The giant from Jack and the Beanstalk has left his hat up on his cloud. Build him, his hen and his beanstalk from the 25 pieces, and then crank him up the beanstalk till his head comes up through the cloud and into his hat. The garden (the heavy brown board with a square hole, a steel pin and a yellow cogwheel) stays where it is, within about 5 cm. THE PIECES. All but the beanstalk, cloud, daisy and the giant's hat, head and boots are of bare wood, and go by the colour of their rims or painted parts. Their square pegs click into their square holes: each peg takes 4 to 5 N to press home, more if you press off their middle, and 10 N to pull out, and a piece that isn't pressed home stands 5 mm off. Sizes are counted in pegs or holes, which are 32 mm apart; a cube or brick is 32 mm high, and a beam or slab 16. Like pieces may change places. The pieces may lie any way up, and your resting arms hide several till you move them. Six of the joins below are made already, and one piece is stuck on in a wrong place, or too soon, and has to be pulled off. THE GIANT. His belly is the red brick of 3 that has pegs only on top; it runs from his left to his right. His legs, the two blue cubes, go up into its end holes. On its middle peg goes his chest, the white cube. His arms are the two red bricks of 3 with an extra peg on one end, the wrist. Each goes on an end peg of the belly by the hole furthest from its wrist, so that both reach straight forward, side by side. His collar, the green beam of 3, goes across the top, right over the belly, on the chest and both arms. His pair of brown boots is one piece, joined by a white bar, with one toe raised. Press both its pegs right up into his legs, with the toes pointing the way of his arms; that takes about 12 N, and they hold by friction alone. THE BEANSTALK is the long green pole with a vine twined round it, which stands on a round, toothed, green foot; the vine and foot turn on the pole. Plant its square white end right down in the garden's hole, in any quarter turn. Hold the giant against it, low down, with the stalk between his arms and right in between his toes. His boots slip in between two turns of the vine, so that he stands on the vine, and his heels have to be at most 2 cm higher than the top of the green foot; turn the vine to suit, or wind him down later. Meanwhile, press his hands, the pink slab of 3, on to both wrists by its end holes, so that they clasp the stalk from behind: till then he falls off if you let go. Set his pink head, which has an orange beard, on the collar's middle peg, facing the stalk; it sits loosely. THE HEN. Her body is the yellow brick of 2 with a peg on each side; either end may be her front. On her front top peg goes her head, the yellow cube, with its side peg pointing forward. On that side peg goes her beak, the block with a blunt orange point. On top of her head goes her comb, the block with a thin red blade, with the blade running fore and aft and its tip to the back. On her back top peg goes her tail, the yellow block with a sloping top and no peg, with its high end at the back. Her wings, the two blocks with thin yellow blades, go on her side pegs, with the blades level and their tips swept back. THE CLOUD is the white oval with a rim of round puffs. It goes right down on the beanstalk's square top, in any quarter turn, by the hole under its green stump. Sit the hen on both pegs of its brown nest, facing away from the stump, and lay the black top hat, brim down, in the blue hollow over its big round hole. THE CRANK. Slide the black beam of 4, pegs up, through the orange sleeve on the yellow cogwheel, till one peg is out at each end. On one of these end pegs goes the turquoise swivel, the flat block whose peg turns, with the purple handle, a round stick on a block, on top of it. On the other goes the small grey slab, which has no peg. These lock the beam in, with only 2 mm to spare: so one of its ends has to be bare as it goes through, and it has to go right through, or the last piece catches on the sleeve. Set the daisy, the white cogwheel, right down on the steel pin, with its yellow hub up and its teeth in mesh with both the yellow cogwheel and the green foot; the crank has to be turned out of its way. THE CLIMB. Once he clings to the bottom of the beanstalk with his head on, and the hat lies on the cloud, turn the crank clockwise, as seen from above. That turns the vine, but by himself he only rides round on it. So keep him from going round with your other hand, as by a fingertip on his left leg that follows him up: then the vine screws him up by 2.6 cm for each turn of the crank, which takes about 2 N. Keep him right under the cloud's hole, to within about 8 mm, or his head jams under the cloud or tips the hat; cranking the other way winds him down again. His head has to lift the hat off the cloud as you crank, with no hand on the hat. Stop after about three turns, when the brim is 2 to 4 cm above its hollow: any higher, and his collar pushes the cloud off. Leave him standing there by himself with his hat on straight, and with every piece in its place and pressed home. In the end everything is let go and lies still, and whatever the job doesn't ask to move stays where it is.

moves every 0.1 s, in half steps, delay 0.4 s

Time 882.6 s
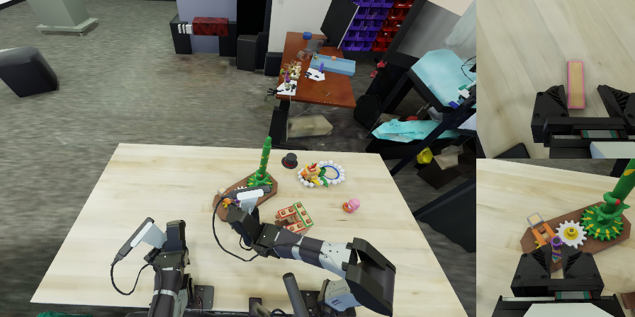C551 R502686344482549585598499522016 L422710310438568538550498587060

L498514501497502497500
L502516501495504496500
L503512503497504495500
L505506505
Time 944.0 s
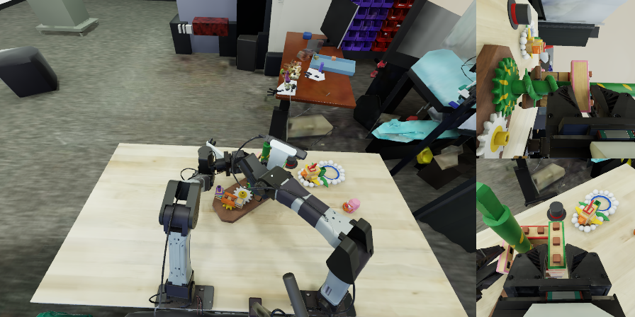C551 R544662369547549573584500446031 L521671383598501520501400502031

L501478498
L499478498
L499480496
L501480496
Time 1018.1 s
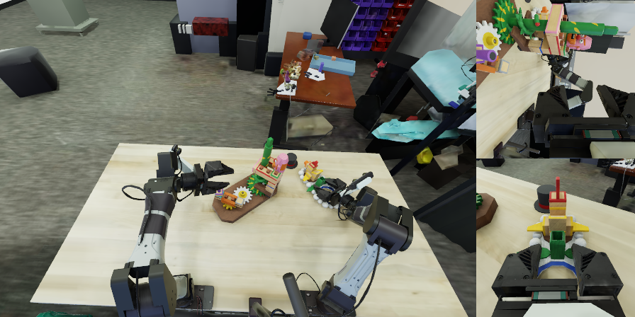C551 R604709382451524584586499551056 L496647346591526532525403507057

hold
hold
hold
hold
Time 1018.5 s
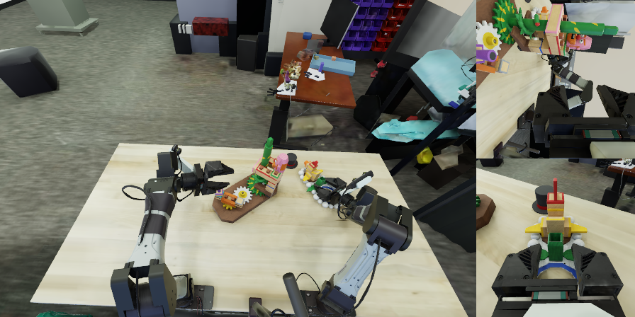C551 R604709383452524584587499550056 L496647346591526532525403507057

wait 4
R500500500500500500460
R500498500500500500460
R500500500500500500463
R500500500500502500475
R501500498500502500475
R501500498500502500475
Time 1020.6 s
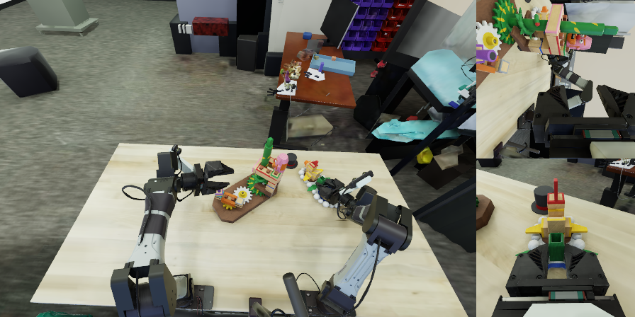C551 R604709384452524585587499549026 L496647346591526532525403507057

R495428505504496499490
R492420500493498504490
R488388507493498504490
R484358520496498501490
R472328534503496497490
R463310537508494494490
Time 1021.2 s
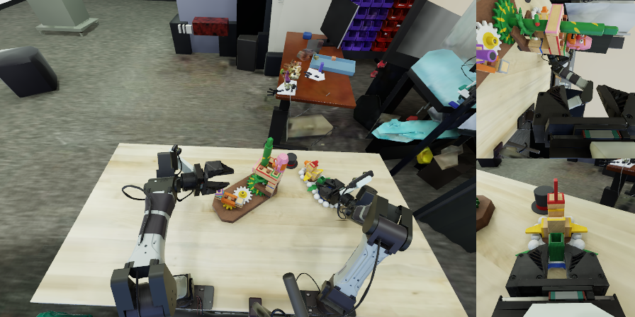C551 R604708383453525584587501549026 L496647346591526532525403507057

R452304524507494496490
R447306512507494496490
R443312495505496497490
R442312484505496497490
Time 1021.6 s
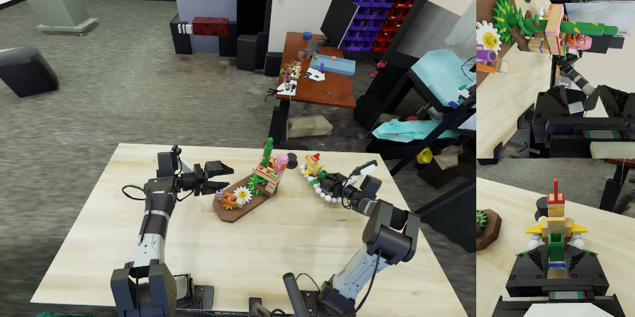C551 R602695385453531583588507547026 L496647346591526532525403507057

R442312476507500496490
R444308470510502493490
R438312476513504491490
R432316485515504490490
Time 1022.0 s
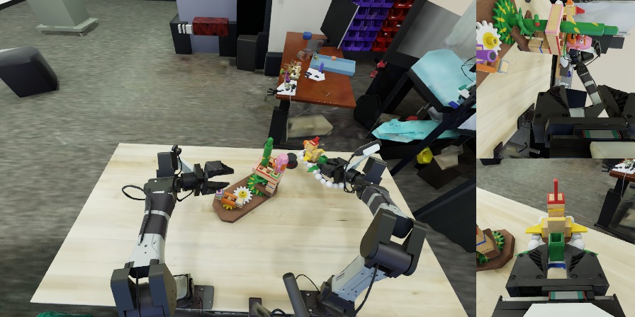C551 R595673388452533582587506548026 L496647346591526532525403507057

R413328499515502492490
R401340505514502494490
R391346505513500497490
R389352504513500497490
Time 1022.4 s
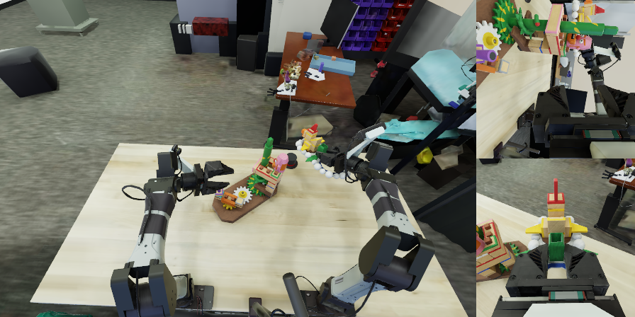C551 R586652386454535582588504547026 L496647346591526532525403507057

R392360499514502502490
R395376496512504501490
R394380485513502506490
R392370478517502507490
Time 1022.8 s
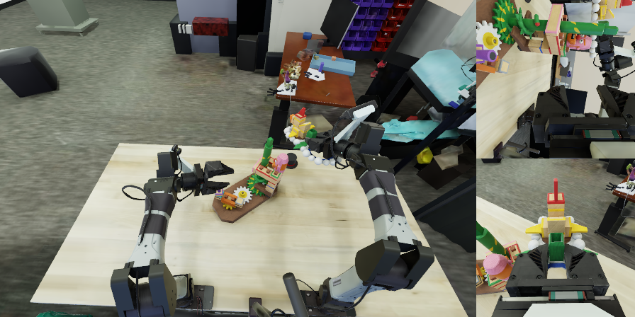C551 R568633388454535582587500549026 L496647346591526532525403507057

R393350468528496512490
R392334462537492515490
R418362465537492515490
R444396472534494514490
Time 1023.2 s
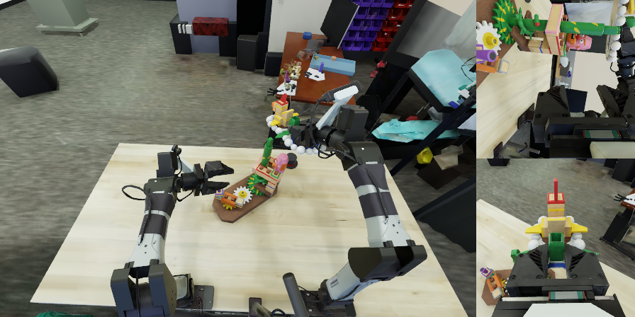C551 R548619387452534581586500551026 L496647346591526532525403507057

R477448485526498511490
R499472489523502508490
R510474486521504508490
R509456482526502509490
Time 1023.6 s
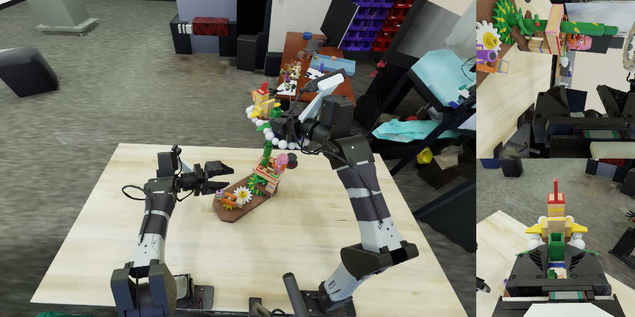C551 R529607381445527579582499557026 L496647346591526532525403507057

R508432477530500511490
R508446479523500506490
R504446485519500505490
R504446487517500505490
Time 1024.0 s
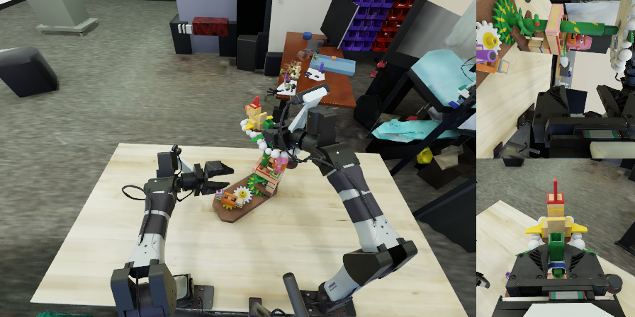C551 R526620382445533577582502557026 L496647346591526532525403507057

R506446487515500504490
R506446487515500504490
R506446487515500504490
R506446487515500504490
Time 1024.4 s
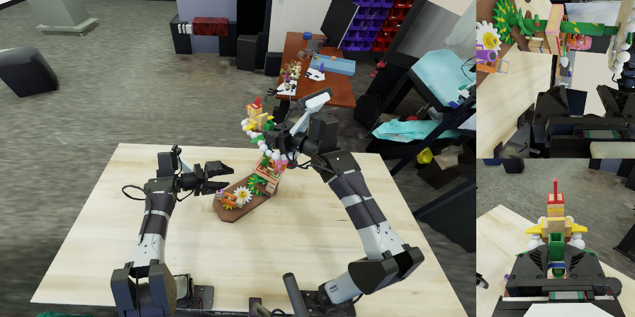C551 R527620380445529578582501557026 L496647346591526532525403507057

R506446487515500504490
R506446487515500504490
R504446487515500504490
R504446487515500504490
R504448487515500504490
R506446487515500504490
R506446487515500504490
R506446487515500504490
R504446487515500504490
R504446487515500504490
R504446487515500504490
R506446487515500504490
R506446487515500504490
R505448489515500504490
R503448488515498504490
R503448490515498504490
R503448490515498504490
R503448490515498504490
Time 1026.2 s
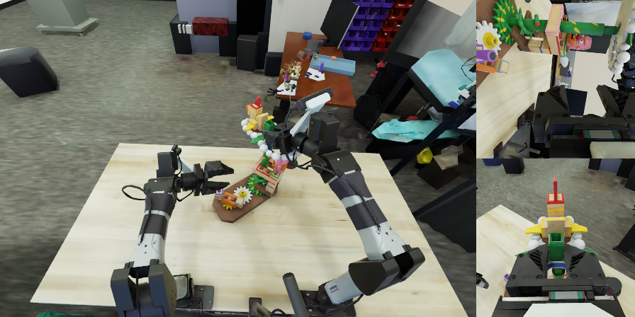C551 R527620380445529578582501557026 L496647346591526532525403507057

R503448490515498504490
R505436483521498506490
R506424477524498509490
R506426479526498509490
R504428487528498510490
R502444494524498509490
R501460498519498505490
R500470500513498504490
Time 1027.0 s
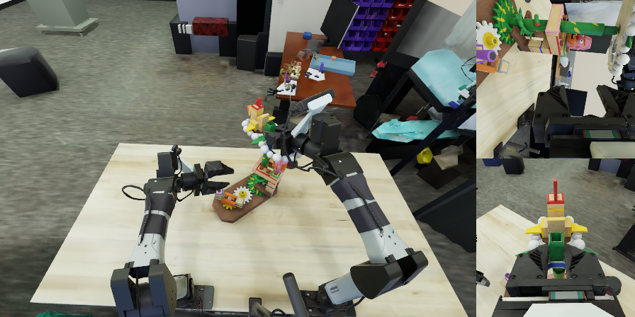C551 R528619378445528579582501557026 L496647346591526532525403507057

R498472499512498503490
R498466499513498504490
R498464499513498504490
R498462499513498504490
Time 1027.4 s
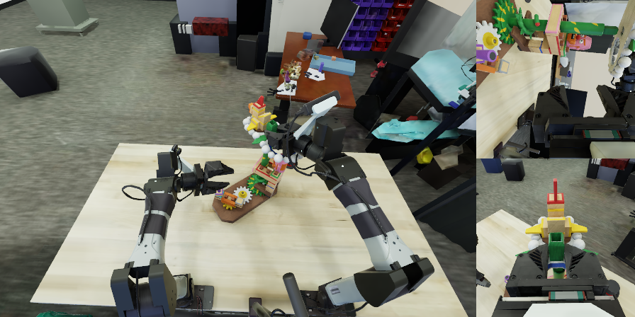C551 R528617377445524580582500557026 L496647346591526532525403507057

R498458499515498504490
R498458499515498504490
R498458499515498504490
R498456499515498504490
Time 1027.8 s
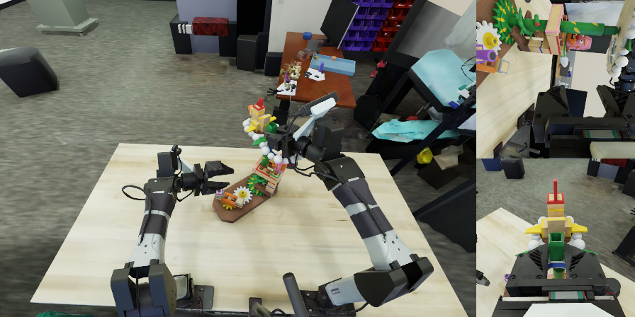C551 R528619377445525580582500557026 L496647346591526532525403507057

R498456499515498504490
R499458498513498504490
R499462498513498504490
R499464498512498503490
R499464498512498503490
R499464496512498503490
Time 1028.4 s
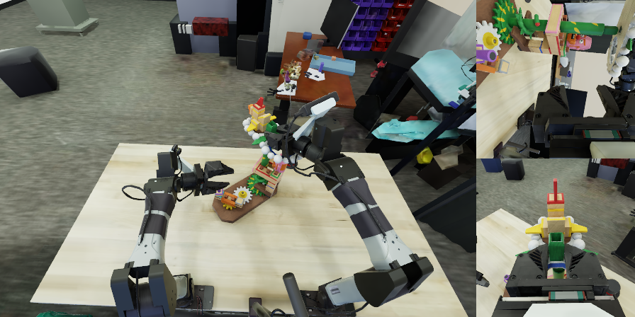C551 R528618377445524580582500557026 L496647346591526532525403507057

R499464496512498503490
R499464498512498503490
R499464498512498503490
R499464496512500503490
R499464498512500503490
R499464498512500503490
R501464498512500503490
R501464498512500503490
R501464498512500503490
R499464498512498503490
R499464498512498503490
R499466496512500503490
R499468496510500503490
R499470496510500503490
R501472498510500503490
R501474498508500502490
R501476498508500502490
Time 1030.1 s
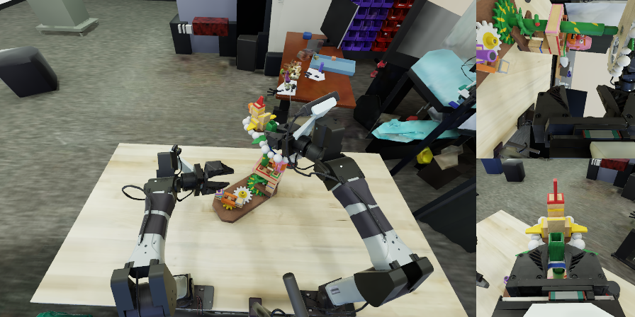C551 R528617378445523580582499557026 L496647346591526532525403507057

R499476498508498502490
R499476498508498502490
R501482498506500502490
R502488501
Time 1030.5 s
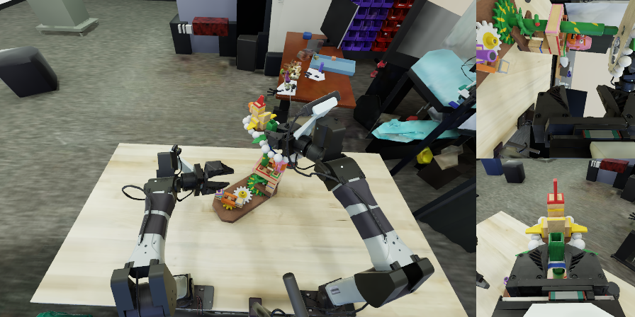C551 R528617377445522580582499557026 L496647346591526532525403507057

R502492501504500501490
R504494501
R504492499
R504492501502500501490
R502492501
R502488501
R502488499
R502488499
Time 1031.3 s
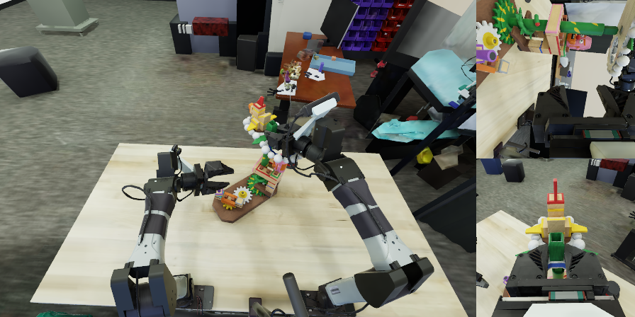C551 R529618378445523580582499557026 L496647346591526532525403507057

R501488498
R501488498
R501488498
R501488498
R501488498
R501488498
R501488498
R499488498
R499488498
R498488499
R498488499
R500488500
